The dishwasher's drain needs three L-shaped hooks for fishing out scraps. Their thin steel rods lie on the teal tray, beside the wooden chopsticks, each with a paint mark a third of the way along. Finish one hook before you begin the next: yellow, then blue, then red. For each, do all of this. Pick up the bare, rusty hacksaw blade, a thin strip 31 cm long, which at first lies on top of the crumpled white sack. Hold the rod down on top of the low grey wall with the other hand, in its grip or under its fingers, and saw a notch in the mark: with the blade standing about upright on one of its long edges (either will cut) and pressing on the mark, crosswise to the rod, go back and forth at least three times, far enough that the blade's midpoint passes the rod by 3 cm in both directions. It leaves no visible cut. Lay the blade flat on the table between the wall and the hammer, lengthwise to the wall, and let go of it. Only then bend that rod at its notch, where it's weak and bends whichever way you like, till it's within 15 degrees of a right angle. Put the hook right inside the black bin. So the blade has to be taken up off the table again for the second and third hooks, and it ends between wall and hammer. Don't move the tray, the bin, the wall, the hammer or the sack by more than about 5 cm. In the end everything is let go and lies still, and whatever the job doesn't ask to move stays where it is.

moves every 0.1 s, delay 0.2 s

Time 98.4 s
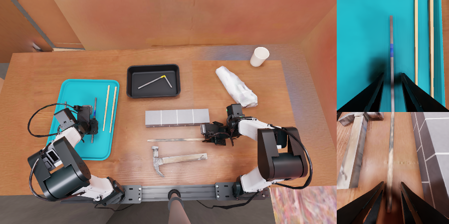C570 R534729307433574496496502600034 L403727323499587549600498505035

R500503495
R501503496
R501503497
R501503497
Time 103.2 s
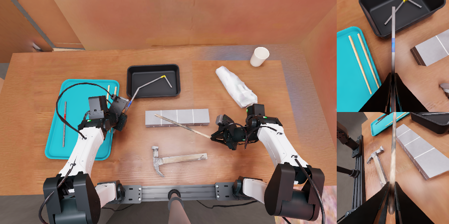C570 R539703301422563503533536587011 L445707326520586547590502457007

R500485507492513511490 L535500503498508502494
R500487506491513512490 L535504502497508502494
R500488504490514512490 L536506502497508502494
R500490502490513512490 L534506502497508502494
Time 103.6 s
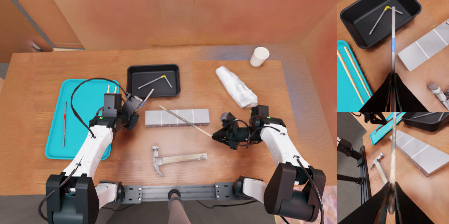C570 R540701302418557507541547578011 L458705326526586544584503446007

R500490501489513512490 L535506502497508502494
R500490502489513513490 L537506503497508503494
R500491501490513513490 L535507502497508503494
R500491501490513513490 L536508502497508503494
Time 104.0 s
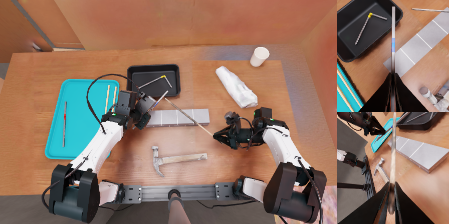C570 R541700302415552512546559566011 L471705327531586540577502436007

R501491501490514513490 L536509502497509503494
R501490502491513513490 L535509502497508503494
R502491503491513513490 L536510502497509503494
R503491503492513513490 L538510502497509503494
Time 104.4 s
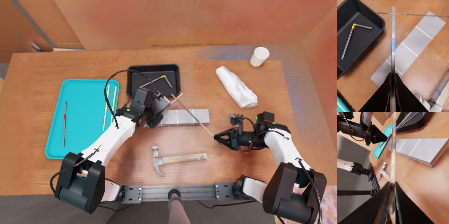C570 R542699300413546517547572551011 L484705327535587534568501426007

R503492503492513513490 L536510502498509503494
R503492503493513513490 L537511501498510502494
R504493503492514513490 L539512500498510503494
R504493502493513513490 L538512500497510503494
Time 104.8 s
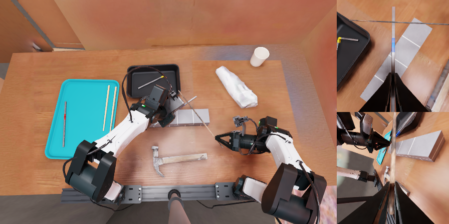C570 R543699300411540524546581536011 L497706328538588529559501419007

R504494502493513514490 L539514499497511502494
R504495502493514514490 L539515500498512502494
R504494503493513514490 L537516499498512502494
R504496502492513514490 L533520498498511502494
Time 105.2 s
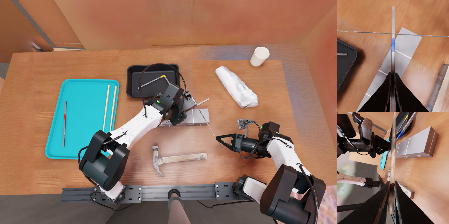C570 R544700299412534532542588522011 L510708328541588523550500413007

R504499502492512514490 L527522498498510502494
R503500501492511513490 L522524498498509502494
R502497502495508510490 L515519498498506502494
R502499503497506508490 L509516498499504501494
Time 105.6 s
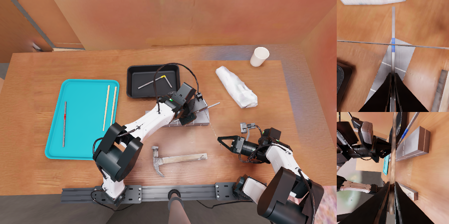C570 R545701299413529541535593509011 L520711329542589518540499409007

R502502503498504506490 L506514499
R501505502498503506490 L505516499
R501506501498503505490 L503519497498502502494
R501505501498503505490 L502521496498502503494
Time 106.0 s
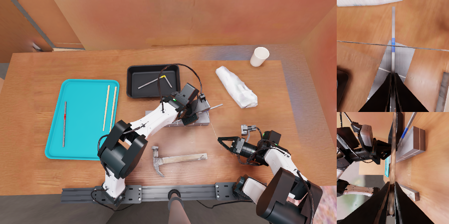C570 R546703299414527544531595503011 L523713329543589517538499407007

R501501502499502504490 L502518495498502503494
R501502502500502504490 L502516495498502502494
R501504502501501503490 L501515496498502502494
R501504501500501504490 L500516496498502502494
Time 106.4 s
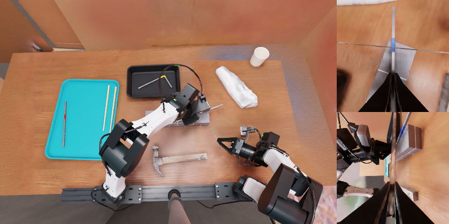C570 R546706298415527545530595500011 L523715329543589517538499407007

R501501502501501504490 L500516496498502502494
R501499503503501502490 L500516496498502502494
R501497502503501502490 L500516496498502503494
R500496502502501503490 L500516495498502503494
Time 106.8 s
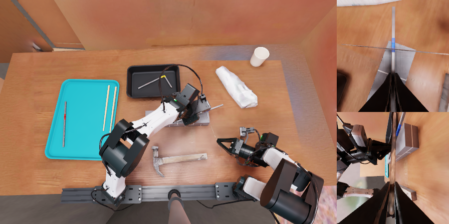C570 R546708298415527545529596498011 L523715329543588517537499407007

R500496502502501503490 L499513496498501502494
R501495502502501503490 L500507497
R500496502502500502490 L499507497
R500497501 L498507496
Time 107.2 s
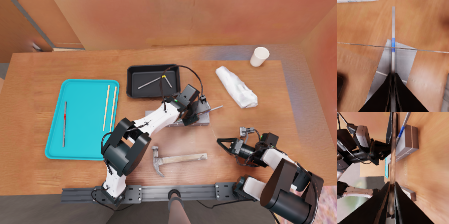C570 R546708299415526545529596498011 L524717329543589516536499407007

R500498501 L498507497
L498507497
L498506497
L497506497
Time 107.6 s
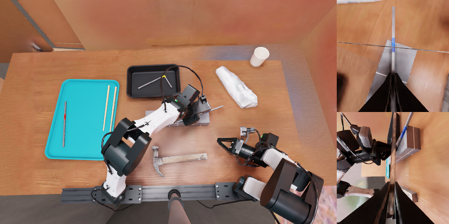C570 R546707299415524546527596500011 L524717329543589516536499407007

L497506497
L498506497
R501499501 L498506497
R501499502 L498506497
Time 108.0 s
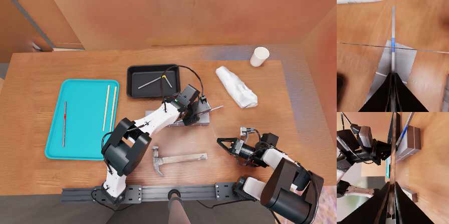C570 R546707299414524546527596500011 L524717329543589516536499407007

R502499502 L498506497
R502499502 L498505497
L498505497
L498505497
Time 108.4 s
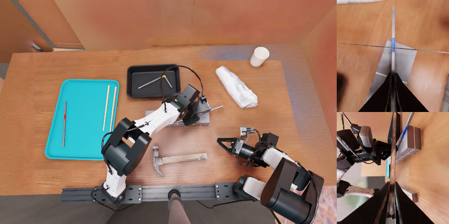C570 R546707299414524546527596500011 L524717329543589516536499407007

L498505497
L498505498
L498505497
L498504498
L498504498
L498504498
L498504498
L498504498
L498504498
R502512498500502500490 L498504498
R504524496501504500490 L498504498
R502529490496503499490 L498504498
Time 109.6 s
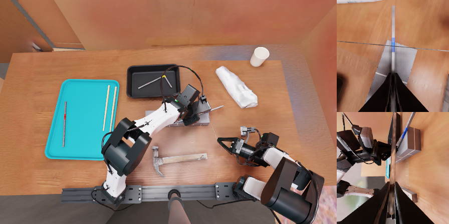C570 R546707299415524546527596501011 L524717329543589516536499407007

R496528483489501499490 L498504498
R497517495493498497490 L498504498
R499514504494496496490 L498504498
R499513518494493496490 L498504498
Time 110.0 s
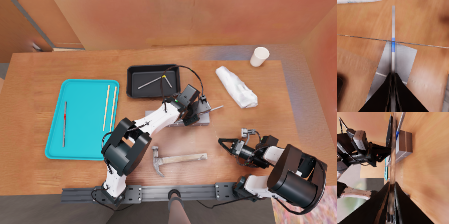C570 R548712300416523549527596501011 L524717329543589516536499407007

R498513530493490496490 L498504498
R497513531492490496490 L498504498
R494513532492490497490 L498504498
R491514533493489497490 L498504498
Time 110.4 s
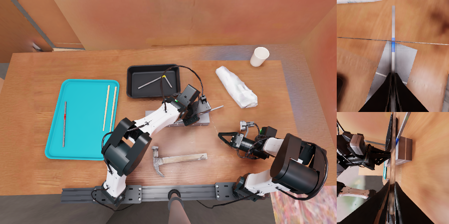C570 R549713308413524543529596506011 L524717329543589516536499407007

R490513529493490497490 L498504498
R490513519493492496490 L498504498
R491513511494494496490 L498504498
R495512496493498496490 L498504498
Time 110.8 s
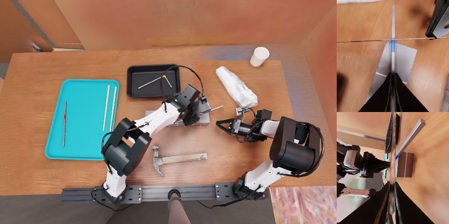C570 R547714321409524533528595509011 L524717329543589516536499407007

R499511483493501496490 L498504498
R501510467492505497490 L498504498
R502509453492509497490 L498504498
R503510454493509496490 L498504498
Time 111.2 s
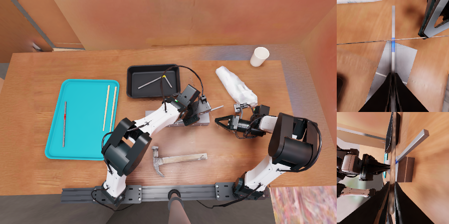C570 R547714322408524531528596509011 L524717329543589516536499407007

R501510454493510496490 L498504498
R499510453493510496490 L498504498
R497510453493509496490 L498504498
R496511463494506496490 L498504498
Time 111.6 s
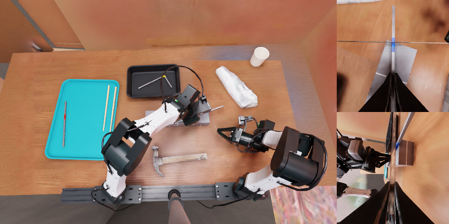C570 R548713309412523541527596504011 L524717329543589516536499407007

R495512471494504496490 L498504498
R496512487495499496490 L497504498
R498512499494496496490 L498504498
R498513515494492496490 L498504498
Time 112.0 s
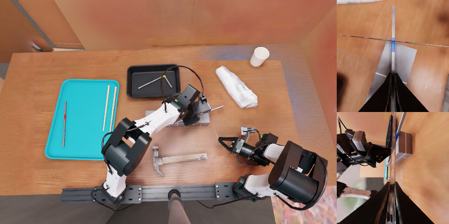C570 R548713301415524548528596502011 L524717329543589516536499407007

R498513528494489496490 L497504498
R496513530493489496490 L497504498
R493513531493490496490 L498504498
R490514532494489497490 L497504498
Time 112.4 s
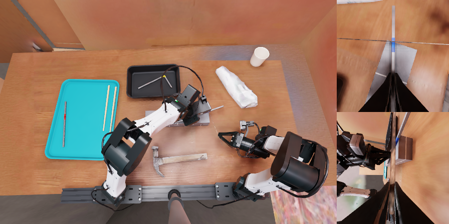C570 R549713308412524541529596505011 L524717329543589516536499407007

R490514529493490497490 L497504498
R491513519493492497490 L497504498
R492513511494494496490 L498504498
R495512496494497496490 L498504498
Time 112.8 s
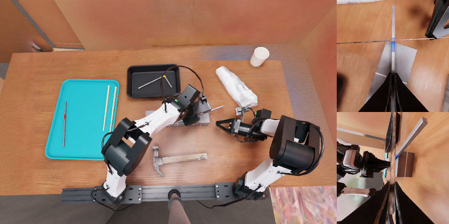C570 R547714321408524532528596509011 L524717329543589516536499407007

R498510483494501496490 L497504498
R501510467493505496490 L497504498
R502509453492508496490 L498504498
R504510455492509496490 L497504498
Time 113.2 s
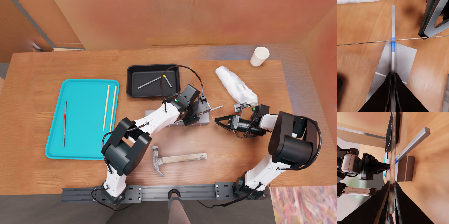C570 R547714322408524530527596508011 L524717329543589516536499407007

R502510455493509496490 L497504498
R499511452494509496490 L497504498
R497511453494509495490 L497504498
R496511462494506495490 L497504498
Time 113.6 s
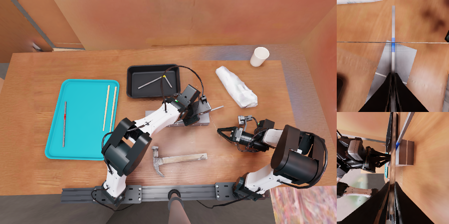C570 R548713309411523540527596503011 L524717329543589516536499407007

R495511470494503496490 L497504498
R496512486495499496490 L497504498
R497512499495496495490 L497504498
R497513515494492496490 L497504498
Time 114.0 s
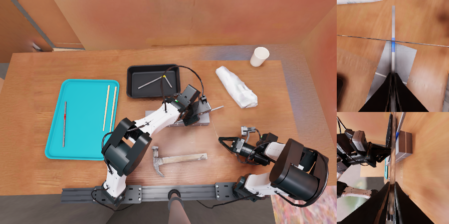C570 R549713301415524547527596501011 L524717329543589516535500406007

R497513528494489496490 L497504498
R496513530493489497490 L497504498
R493513531493489497490 L497504498
R491513532493488497490 L497504498
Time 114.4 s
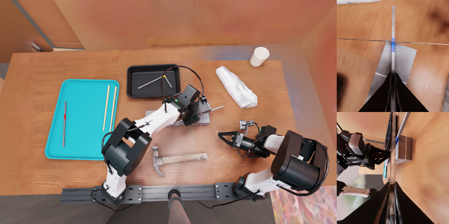C570 R549713308412525540529596505011 L524717329543589516535500406007

R490513528493489497490 L497504498
R491513519494492496490 L497504498
R491513510495493496490 L497504498
R494511495494497496490 L497504498
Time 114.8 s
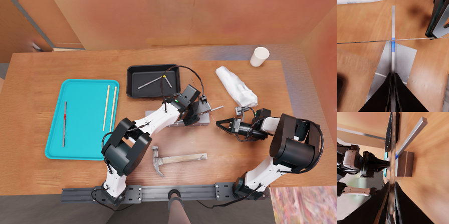C570 R547714321408525530528596508011 L524717329543589516535500407007

R498511483494501496490 L497504498
R500510466493505496490 L497504498
R502508453492508497490 L497504498
R504508454491509496490 L497504498
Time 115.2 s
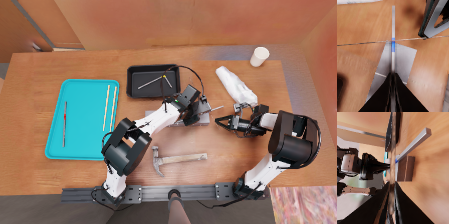C570 R547714322407524529528596509011 L524717329543589516535500407007

R501509455493509496490 L497504498
R498509452494509496490 L497504498
R497510453494509496490 L497504498
R496510463494506496490 L497504498
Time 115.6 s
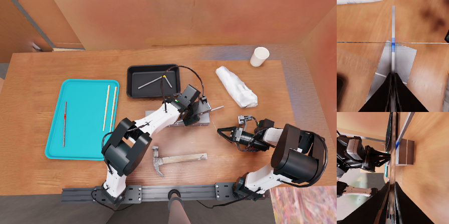C570 R548713309411524538527596503011 L524717329543589516535500406007

R495510470494503496490 L497504498
R496511486494499496490 L497504498
R497512499495496496490 L497504498
R497513515495492496490 L497504498
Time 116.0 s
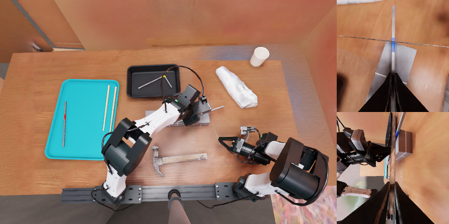C570 R548713301414524545528596501011 L524717329543589516535500406007

R497513528494489496490 L497504498
R497512530493489497490 L497504498
R494513531493489497490 L497504498
R491513532494488497490 L497504498
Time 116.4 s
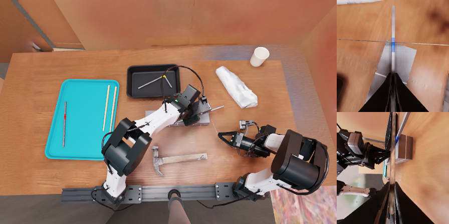C570 R549714308412525539530595505011 L524717329543589516535500406007

R489513527493489497490 L497504498
R490513518494491497490 L497504498
R491513510494493496490 L497504498
R495511495494497496490 L497504499
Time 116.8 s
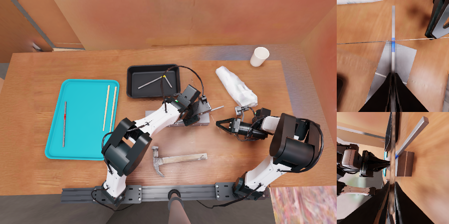C570 R547714321408525529529595509011 L524717329543589516535500406007

R498510483494500496490 L497504498
R501509466493505496490 L497504498
R502508453493508496490 L497504498
R503508453493509496490 L497504498
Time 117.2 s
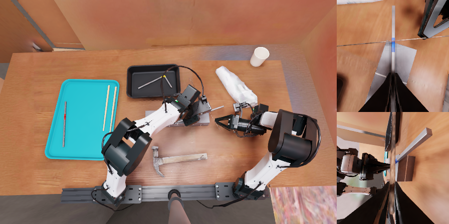C570 R547714322407524527527596508011 L524717329543589516535500406007

R501508454493509496490 L497504498
R499509452493509497490 L497504498
R497509454493508497490 L497504499
R496509463495505496490 L497504499
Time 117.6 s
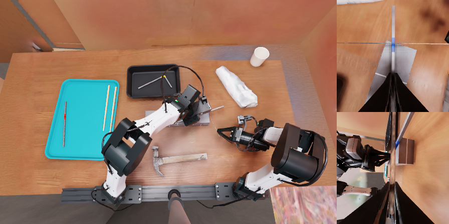C570 R548713309410524537528596503011 L524717329543589516535500406007

R494510470495503496490 L497504499
R496499484499501497490 L497504499
R498489493502500498490 L497504499
R500484500505500498490 L497504499
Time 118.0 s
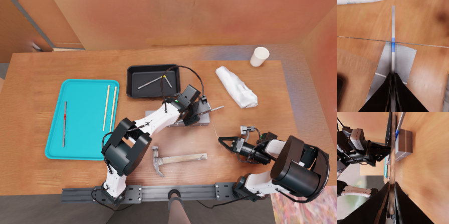C570 R548713301414525544528596501011 L524717329543589516535500406007

R502487504507500498490 L497504499
R501475503506500499490 L500492503501499499494
R499462500503500500490 L503479506504499497494
R500468502506500498490 L504479507504499496494
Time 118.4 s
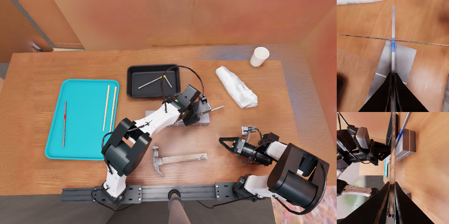C570 R548709299414525544529596501011 L524717329543589516535500406007

R502483504507500498490 L504480507504499496494
R500495501 L503480506504499497494
R499497500 L503480506503499497494
R500498501 L503480506504499497494
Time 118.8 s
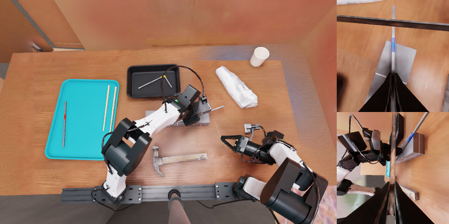C570 R548701300414525545530595504011 L524717329543589516535500406007

R500498501 L504480507504499496494
R500498501 L503480506504499497494
L503481506503499497494
L503481506504499497494
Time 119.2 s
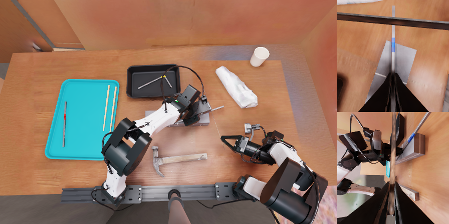C570 R548701300414525545530595505011 L524717329543589516535500406007

L504482508504499496494
L504483508504499496494
L504485507503500496494
L503490506502500497494
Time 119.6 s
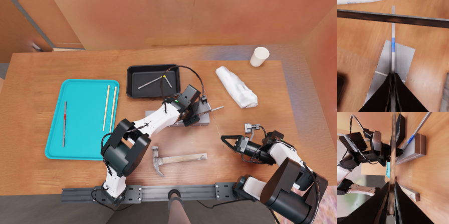C570 R548700300414524545529595505011 L524716328543589516535500406007

L503494505
L503495504
L503496503
L502497501
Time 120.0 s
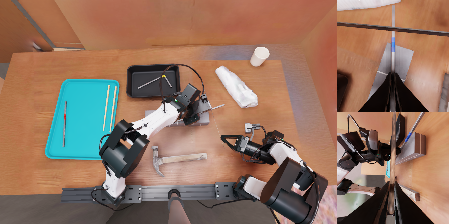C570 R548700300414524545529596505011 L524714329544588518535501407007

L502499501
L501499500
hold
hold
